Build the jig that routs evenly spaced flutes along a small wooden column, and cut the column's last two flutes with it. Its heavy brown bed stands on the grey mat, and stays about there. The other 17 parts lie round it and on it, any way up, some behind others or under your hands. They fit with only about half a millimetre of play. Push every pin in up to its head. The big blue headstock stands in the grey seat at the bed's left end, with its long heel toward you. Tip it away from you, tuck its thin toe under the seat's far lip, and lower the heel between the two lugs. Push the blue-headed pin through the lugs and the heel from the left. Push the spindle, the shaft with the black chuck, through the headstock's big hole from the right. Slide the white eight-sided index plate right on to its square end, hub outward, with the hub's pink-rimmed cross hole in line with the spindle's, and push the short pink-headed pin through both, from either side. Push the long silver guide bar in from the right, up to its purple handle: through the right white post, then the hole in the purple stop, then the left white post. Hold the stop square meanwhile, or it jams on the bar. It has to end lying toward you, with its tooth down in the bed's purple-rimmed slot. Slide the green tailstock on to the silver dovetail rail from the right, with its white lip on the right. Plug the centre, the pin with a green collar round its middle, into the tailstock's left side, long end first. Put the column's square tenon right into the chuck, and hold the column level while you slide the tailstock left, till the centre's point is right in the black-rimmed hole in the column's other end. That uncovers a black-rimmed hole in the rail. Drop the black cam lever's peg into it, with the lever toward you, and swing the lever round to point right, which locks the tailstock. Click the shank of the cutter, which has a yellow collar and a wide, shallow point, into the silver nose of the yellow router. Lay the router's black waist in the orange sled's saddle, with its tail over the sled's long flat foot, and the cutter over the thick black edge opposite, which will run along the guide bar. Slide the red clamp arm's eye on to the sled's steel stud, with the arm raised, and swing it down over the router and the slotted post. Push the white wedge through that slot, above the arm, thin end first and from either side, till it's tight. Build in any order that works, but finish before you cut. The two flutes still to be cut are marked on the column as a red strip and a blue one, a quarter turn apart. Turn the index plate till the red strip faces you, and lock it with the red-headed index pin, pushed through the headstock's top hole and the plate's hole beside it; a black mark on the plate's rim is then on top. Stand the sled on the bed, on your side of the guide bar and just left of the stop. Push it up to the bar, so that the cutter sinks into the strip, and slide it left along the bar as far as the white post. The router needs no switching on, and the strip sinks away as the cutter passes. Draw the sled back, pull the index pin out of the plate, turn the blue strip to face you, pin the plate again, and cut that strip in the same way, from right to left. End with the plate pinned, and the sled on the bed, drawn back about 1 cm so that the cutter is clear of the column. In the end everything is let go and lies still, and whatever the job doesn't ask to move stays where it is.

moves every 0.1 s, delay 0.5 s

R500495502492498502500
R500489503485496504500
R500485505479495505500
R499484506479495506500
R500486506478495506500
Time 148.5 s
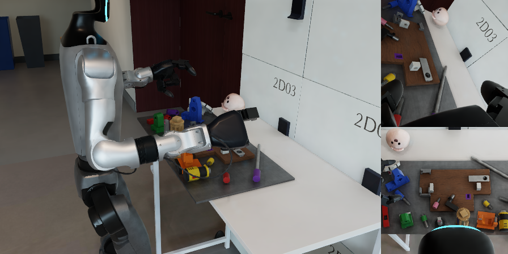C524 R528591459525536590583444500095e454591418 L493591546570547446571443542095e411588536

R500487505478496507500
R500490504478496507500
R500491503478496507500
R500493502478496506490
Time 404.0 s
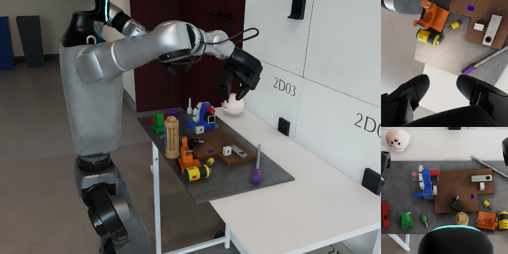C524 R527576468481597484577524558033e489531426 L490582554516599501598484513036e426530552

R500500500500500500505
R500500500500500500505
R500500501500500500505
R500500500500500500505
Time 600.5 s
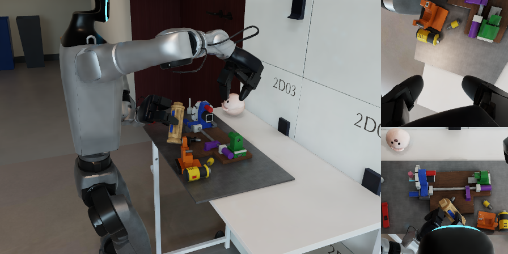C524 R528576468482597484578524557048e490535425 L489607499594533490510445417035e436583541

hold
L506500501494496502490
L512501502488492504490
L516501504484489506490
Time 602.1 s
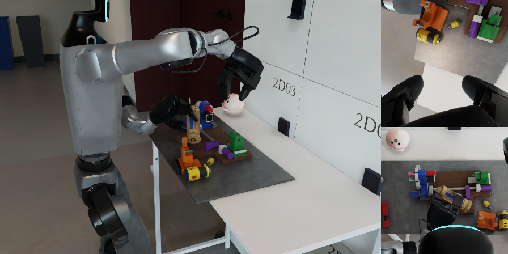C524 R528576468482597484578524557048e490535425 L502609503587548503545421459035e437590531

L517501507483487507490
L518500506483487506490
L519499506483488506490
L518500506486490504490
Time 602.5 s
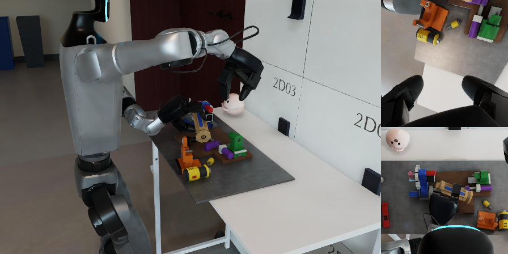C524 R528576468482597484578524557048e490535425 L507610505582556505557419485035e439592526

L517500505490493503490
L514500504493496502490
L512499502496499500490
L510499500
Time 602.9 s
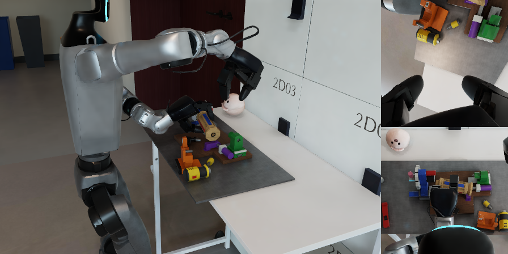C524 R528576468482597484578524557048e490535425 L513612507575566505565425514035e442593520

L510499499
L511498498
L511498499
L510497498
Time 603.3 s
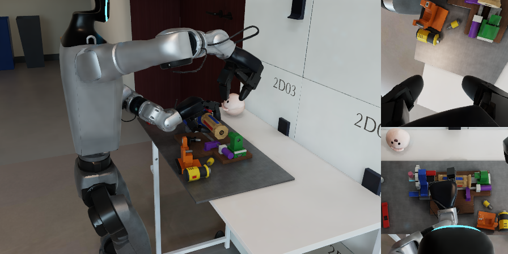C524 R528576468482597484578524557048e490535425 L517613510572569505566430526035e445592517

L507496497
L505494496
L504493495
L504493495
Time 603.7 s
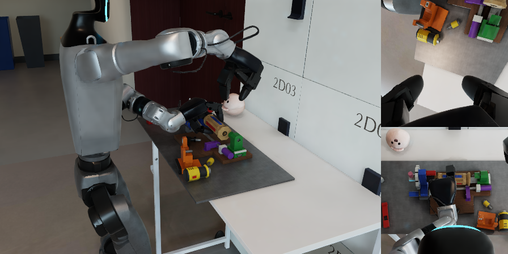C524 R528576468482597484578524557048e490535425 L520615511571570504566431528035e447591517

L504493495
L503495496
L502497497
L501498497
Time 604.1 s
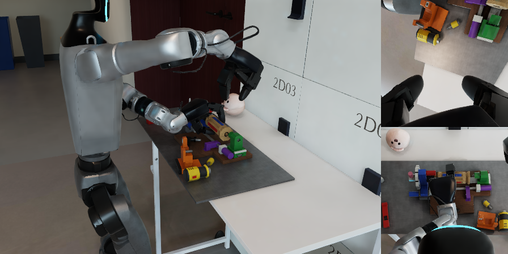C524 R528576468482597484578524557048e490535425 L521615512571570505566431528035e448591516

L500498498
L500499499
hold
hold
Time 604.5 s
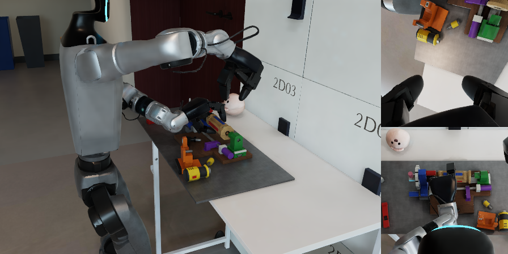C524 R528576468482597484578524557048e490535425 L522614511572569504566430527035e448591516

hold
L500501503502496498490
Re500500500 L500501503502496498490e502500495
Re500500500 L500501503501497498490e503498498
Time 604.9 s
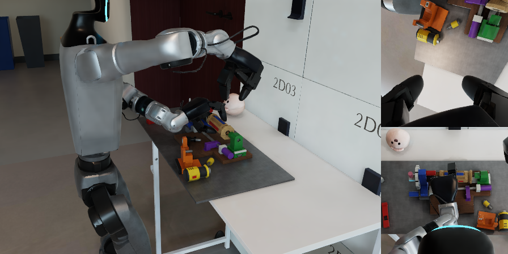C524 R528576468482597484578524557048e490535425 L522614510573568503565429527035e448591516

Re500500500 L499501503e503498503
Re500500500 L499503501e503497504
L499503503501496498490
L499503505501496498490
L499504508501497499490
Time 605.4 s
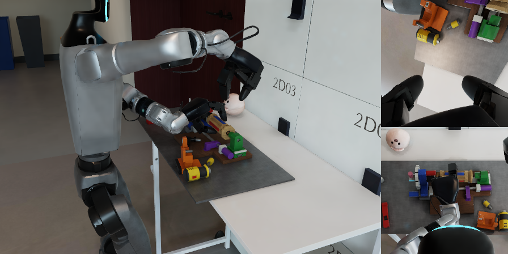C524 R528576468482597484578524557048e490535425 L522613510574567506563427527035e449591515

L499503507
L499504505
L498503503
L497503503
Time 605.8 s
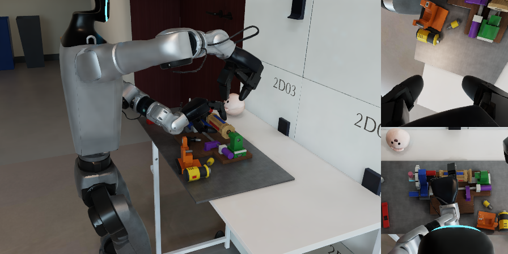C524 R528576468482597484578524557048e490535425 L522613511576565509560425528035e450590515

L498501503
L498501503
L499502503
L500502503
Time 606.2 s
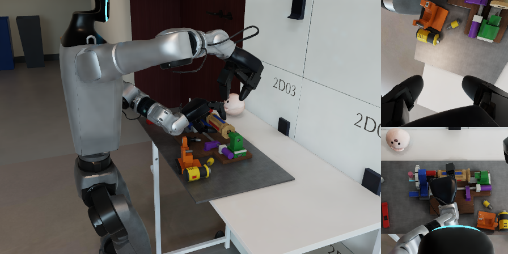C524 R528576468482597484578524557048e490535425 L522614512576564510560425527035e450590515

L500504503
L501504504
L500504504
L500504504
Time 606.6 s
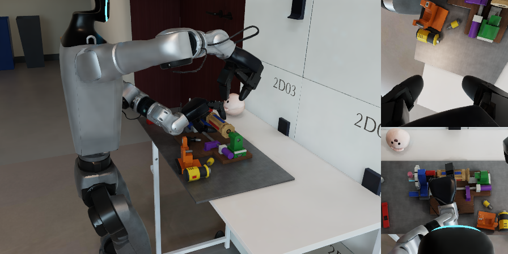C524 R528576468482597484578524557048e490535425 L522613513576564510559424527035e450590515

L499503504
L498503504
L497502504
L497501504
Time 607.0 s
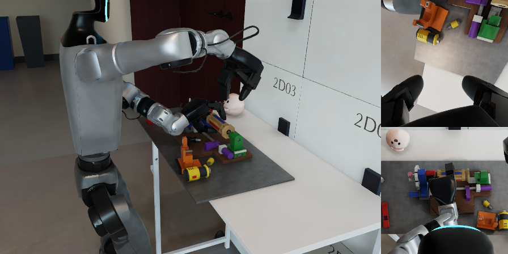C524 R528576468482597484578524557048e490535425 L522614513576564510560425527035e450590515

L498501504
L499501504
L499502504
L500502504
